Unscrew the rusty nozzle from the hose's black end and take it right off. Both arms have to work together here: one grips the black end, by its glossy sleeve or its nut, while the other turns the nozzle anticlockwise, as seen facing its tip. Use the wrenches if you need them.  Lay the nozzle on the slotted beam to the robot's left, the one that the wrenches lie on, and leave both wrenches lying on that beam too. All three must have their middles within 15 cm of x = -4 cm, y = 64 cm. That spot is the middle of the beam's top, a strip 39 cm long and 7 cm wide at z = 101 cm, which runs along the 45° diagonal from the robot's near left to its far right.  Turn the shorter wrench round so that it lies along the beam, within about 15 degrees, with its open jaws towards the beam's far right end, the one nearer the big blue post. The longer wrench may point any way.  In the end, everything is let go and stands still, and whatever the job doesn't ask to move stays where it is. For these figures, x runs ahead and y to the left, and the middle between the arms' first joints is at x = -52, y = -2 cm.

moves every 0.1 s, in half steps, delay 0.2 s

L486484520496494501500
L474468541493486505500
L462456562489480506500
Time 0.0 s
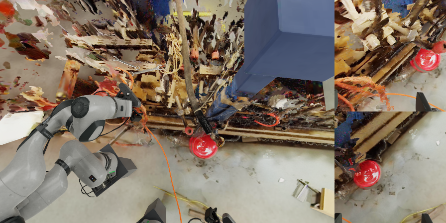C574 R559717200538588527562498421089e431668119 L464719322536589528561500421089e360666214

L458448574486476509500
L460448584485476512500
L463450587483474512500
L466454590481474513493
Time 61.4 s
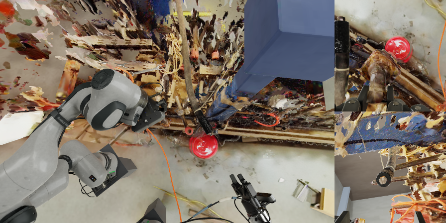C574 R582738242458500591485599493076e527657175 L493694305541591495416536460025e378649227

L431490575505490520490
L435492576505492520490
L439494581505492520490
L441494586505492521490
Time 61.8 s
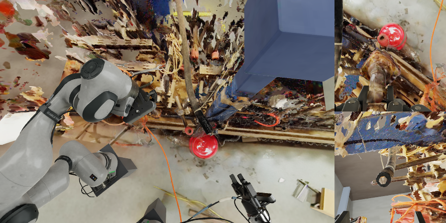C574 R582738242458500591485599493076e527657175 L483692315536593500416532457025e379649227

L443496586505494521490
L447496591505494521490
L448498593503494520490
L451498591503494520490
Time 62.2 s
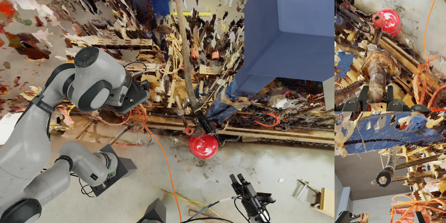C574 R582738242458500591485599493076e527657175 L474691326529596504416528454025e382647229

L453500595504494522490
L454500599504494522490
L458502597504496522490
L460502599504496522490
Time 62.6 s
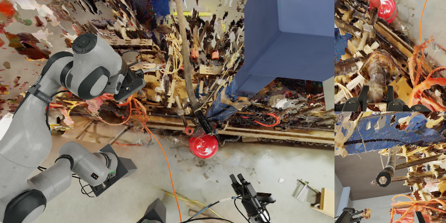C574 R582738242458500591485599493076e527657175 L467690338522597508416523451025e386645234

L462502602504496522490
L465502599504494522490
L466502603505494521490
L467504605505494521490
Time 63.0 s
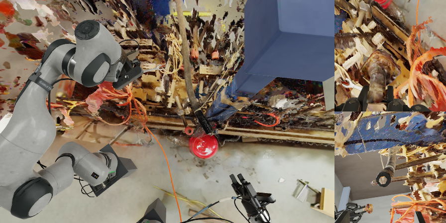C574 R582738242458500591485599493076e527657175 L461691351515598511416518449025e391642241

L471504604505496520490
L472508607505496520490
L476512612505494521490
L478514612505494521490
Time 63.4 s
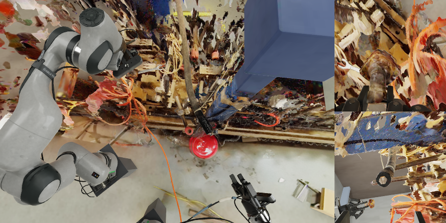C574 R582738242458500591485599493076e527657175 L456691364507599514417514446025e396640249

L480522613507494521490
L483528614507494519490
L483530610507494519490
L483538608507494519490
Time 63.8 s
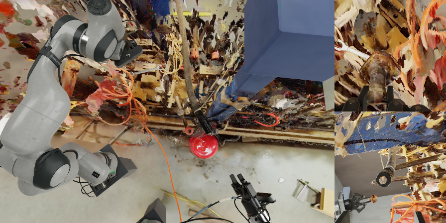C574 R582738242457500591485599493076e527657175 L453694377499599515418508443025e402640259

L485544607509494520490
L487548602509494520490
L489556595509492518490
L489564591507492514490
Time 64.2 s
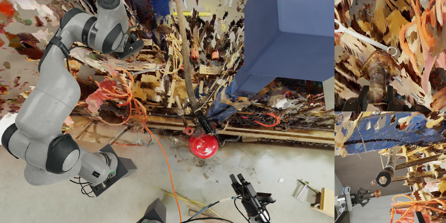C574 R582738242457500591485599493076e527657175 L450699390492598517419504442025e407640268

L489566584507494514490
L489574578506496511490
L489578572505496509490
L491578565505496507490
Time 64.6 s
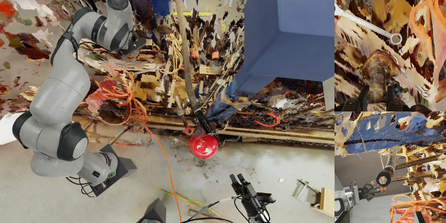C574 R582738242457500591485599493076e527657175 L448709400486597519420500440025e411642276

L491584558505498507490
L491588552504498505490
L492586543504498505490
L494566530504500505490
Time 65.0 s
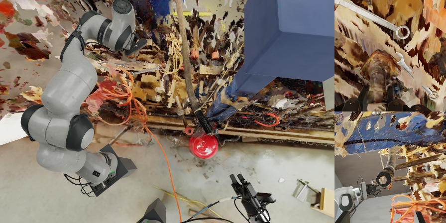C574 R582738242457500591485599493076e527657175 L447720408485597519421500439025e414645283

L495558523
L495550517
L495546515
L493544511
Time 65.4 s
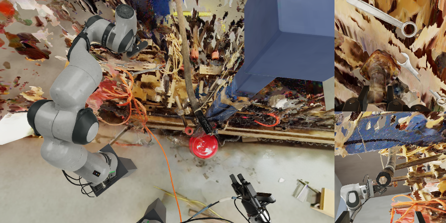C574 R582738242457500591485599493076e527657175 L447730413484597519421499439025e416647288

L493540511
L494536508
L494532508
L494530508
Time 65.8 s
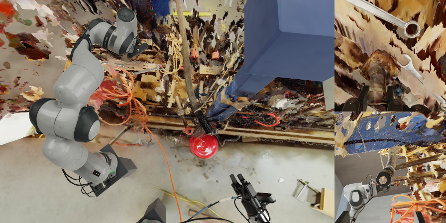C574 R582738242457500591485599493076e527657175 L446735414484597519421499439025e417648289

L494530508
L496528508
L496524506
L496518506
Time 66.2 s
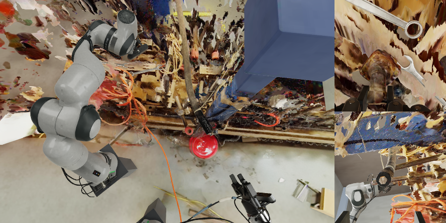C574 R582738242457500591485599493076e527657175 L446738414484597519421499439025e418648290

L495514504
L495510504
L497510503
L497510503
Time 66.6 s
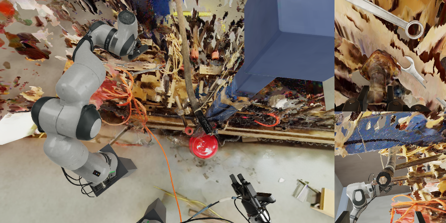C574 R582738242457500591485599493076e527657175 L446739415484597519421499439025e418649291

L497510503
L497510503
L497510503
L497510503
L498508501
L500504500
hold
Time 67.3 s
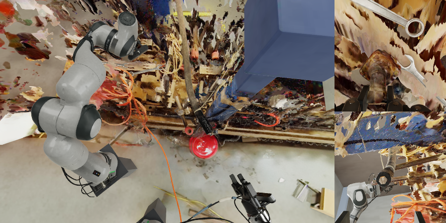C574 R582738242457500591485599493076e527657175 L445740415483596520421499439025e418649291

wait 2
L502526499
L502550499
L502574499
L502586499
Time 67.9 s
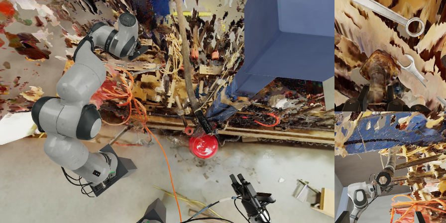C574 R582738242457500591485599493076e527657175 L445742415483596521421499439025e418649291

L500572500
L498556501
L498534501
L496522501
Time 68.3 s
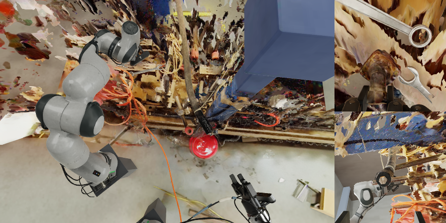C574 R582738242457500591485599493076e527657175 L446754415483596521421499439025e419650294

L496512501
L496508501
L494506502
L494504502
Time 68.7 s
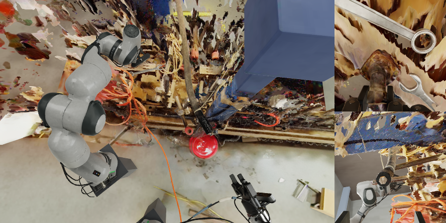C574 R582738242457500591485599493076e527657175 L446758415483596521421499439025e420651295

L494504502500498500531
L494502502500498500531
L496502501500500500531
L496502499500500500523
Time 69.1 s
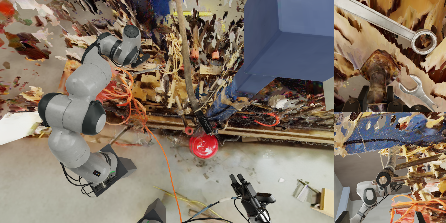C574 R582738242457500591485599493076e527657175 L446758415483596521421499439029e420651295

L496502499500500500514
L495502498500500500506
L493504498
L493504498
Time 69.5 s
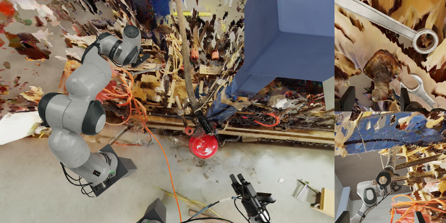C574 R582738242457500591485599493076e527657175 L446758416483596521421500439056e420651295

L492504496
L494504496
L494504496
L494504496
L494504496
L494470496
L495438493
L497406491
L499384485
L502376482
L505378479494502502500
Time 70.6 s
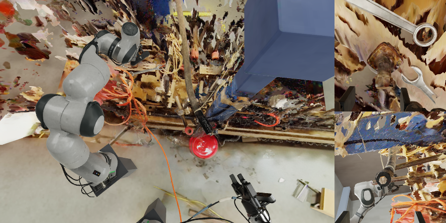C574 R582738242457500591485599493076e527657175 L446751416484596523421501438056e419650293

L509382478492502503500
L512386479492504503500
L514388480492504503500
L516390480494504500500
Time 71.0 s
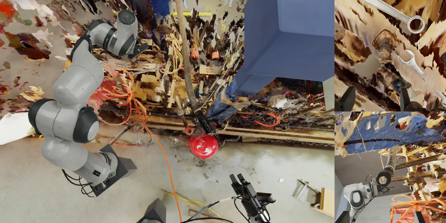C574 R582738242457500590484599493076e527657175 L446733415483596523422501437056e417647288

L515390478494504500500
L515390478492506501500
L514424480492506501500
L514456485491506499500
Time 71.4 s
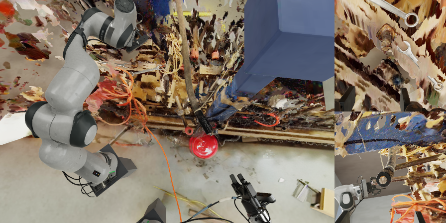C574 R582738242457500590484599493076e527657175 L447716414482595524423501437056e416646285

L512486487491506499500
L513500489491504499500
L513502489491504499500
L513502489491504499500
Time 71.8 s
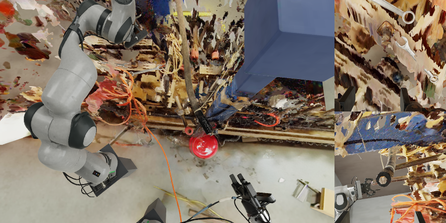C574 R582738242457500590484599493076e527657175 L447708413482595524422501437056e415645284

L513502489491504499500
L514502491493504498500
L514502491493504498500
L513502493493504498500
L511502494493504498500
L511500494493504498500
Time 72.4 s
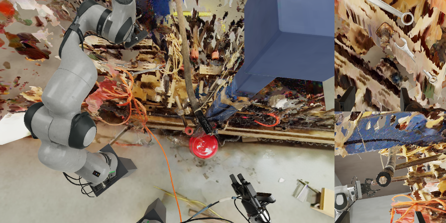C574 R582738242457500590484599493076e527657175 L447708412482596523422500437056e415645284

L511500496495504498500
L511500496495504498500
L511502496495504498500
L511502496495504498500
L511502496495504498500
L511500496495504498500
L511500496495504498500
L508500499
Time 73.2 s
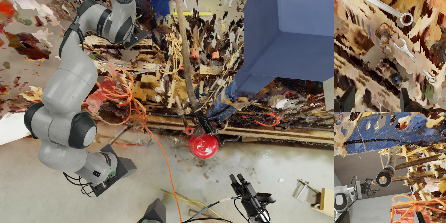C574 R582738242457500591484599493076e527657175 L447708412482596523422500437056e415645284

L508500499
L506502500
L506502500
L506502500
L506500500
L506500500
L506500500
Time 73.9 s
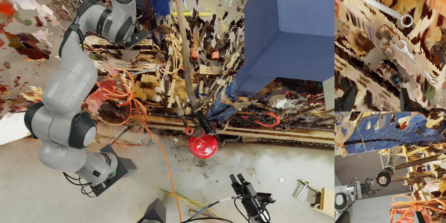C574 R582738242457500591484599493076e527657175 L448708411482596522421500438056e416645284

L504500501
L504500499
hold
hold
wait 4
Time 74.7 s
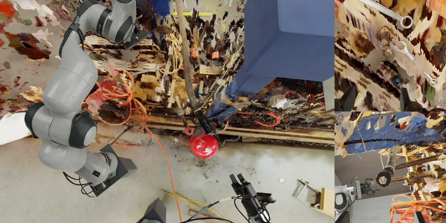C574 R582738242457500591484599493076e527657175 L448708411483596521421500438056e416646285

hold
hold
hold
hold
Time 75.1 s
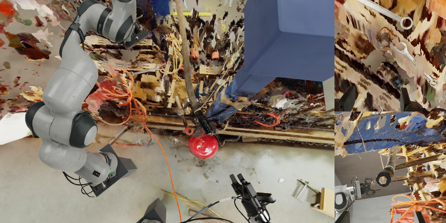C574 R582738242457500591484599493076e527657175 L449708411483596521421499439056e416646285

hold
hold
hold
hold
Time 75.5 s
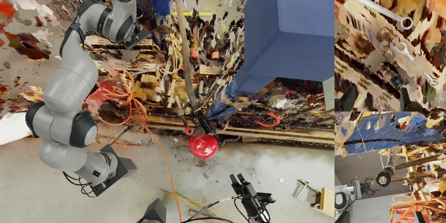C574 R582738242457500591484599493076e527657175 L449708411483596521421499439056e416646285

hold
hold
hold
hold
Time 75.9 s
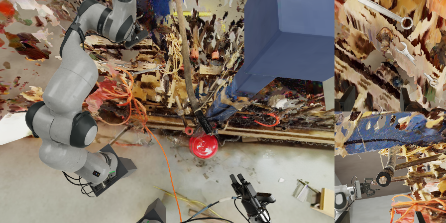C574 R582738242457500591484599493076e527657175 L449708411483596521421499439056e416646285

hold
hold
hold
hold
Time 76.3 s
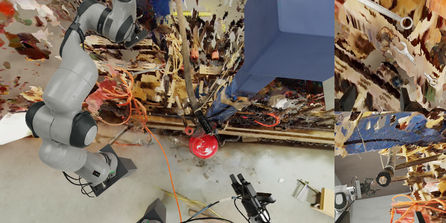C574 R582738242457500591484599493076e527657175 L449708411483596521421499439056e416646285

done
